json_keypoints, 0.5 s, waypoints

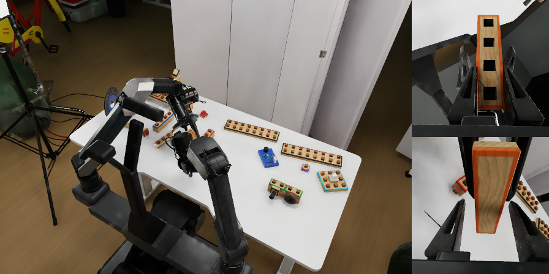R 302 -6 124, 86 31 -41, 50 -63 59, 54. L 311 18 144, -36 -78 -52, 51 -63 59, 31. Camera -457 -517 1042, 61 38 -69, 53 -85 0
{"right": {"points": [199.0, -43.1, 172.6, 283.7, 17.1, 102.0, 320.9, -29.3, 145.8]}, "left": {"points": [354.7, 111.1, 206.1, 324.5, 1.9, 159.1, 298.5, 34.1, 128.9]}}

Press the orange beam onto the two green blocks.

{"right": {"points": [201.1, -42.7, 171.9, 296.0, 5.8, 114.2, 312.9, -15.2, 134.1]}, "left": {"points": [354.7, 111.0, 206.1, 316.5, 11.6, 149.8, 306.4, 24.2, 138.0]}}
